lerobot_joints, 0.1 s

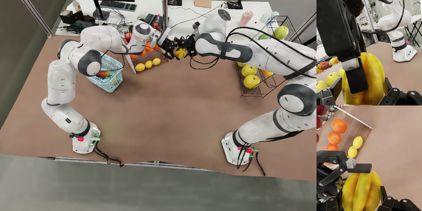R joints 26 -7 13 -121 18 140 54, 462 -104 373, 22 41 -89, -36 -81 -46, 62. L joints -35 34 -4 -84 -80 110 133, 467 -111 356, -39 -88 -26, -83 46 -32, 77. Camera -286 2 1112, 44 2 -90, 7 -100 1
{"right_j1.pos": 25.9, "right_j2.pos": -7.2, "right_j3.pos": 12.9, "right_j4.pos": -120.9, "right_j5.pos": 17.5, "right_j6.pos": 139.8, "right_j7.pos": 53.6, "right_grip.pos": 69, "left_j1.pos": -35.0, "left_j2.pos": 33.5, "left_j3.pos": -3.9, "left_j4.pos": -84.1, "left_j5.pos": -79.6, "left_j6.pos": 109.9, "left_j7.pos": 133.3, "left_grip.pos": 86}

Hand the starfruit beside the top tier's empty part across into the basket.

{"right_j1.pos": 26.0, "right_j2.pos": -7.1, "right_j3.pos": 12.9, "right_j4.pos": -120.9, "right_j5.pos": 17.5, "right_j6.pos": 139.8, "right_j7.pos": 53.8, "right_grip.pos": 24, "left_j1.pos": -35.1, "left_j2.pos": 33.5, "left_j3.pos": -3.7, "left_j4.pos": -83.9, "left_j5.pos": -79.3, "left_j6.pos": 109.9, "left_j7.pos": 132.6, "left_grip.pos": 40}
